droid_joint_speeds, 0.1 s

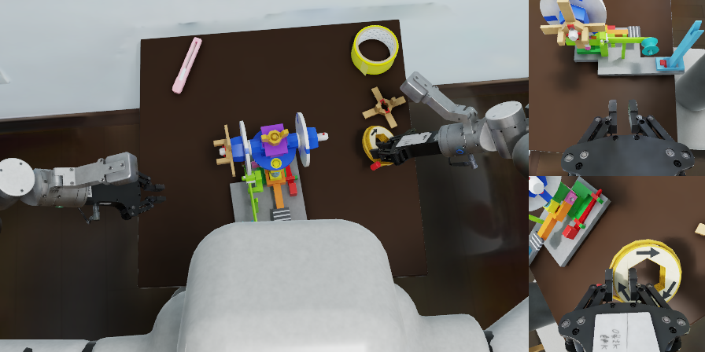R joints 47 52 -88 -63 66 13 46, 407 -211 101, 13 72 -68, 70 -55 -46, 17. L joints -13 69 47 -95 -30 -7 -52, 308 201 192, 9 -78 -62, -99 -12 0, 13. Camera 10 23 1291, 28 -1 -96, -3 -100 0

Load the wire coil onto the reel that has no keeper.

[-0.15, 0.00, 0.17, 0.02, 0.58, 0.24, 0.05, 0.96, 0.00, 0.00, 0.00, 0.00, 0.00, 0.00, 0.00, 0.81]
